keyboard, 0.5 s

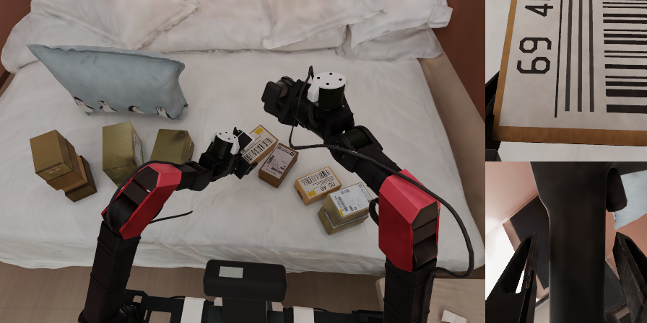R 82 488 499, -45 27 85, -40 79 -47, 44. L -6 732 467, 46 62 64, 71 17 -68, 80. Camera 919, -2 85 52, 100 2 0

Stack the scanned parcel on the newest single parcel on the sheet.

R> x44 L> d14 r3 w6 i1 q3 l5 x41
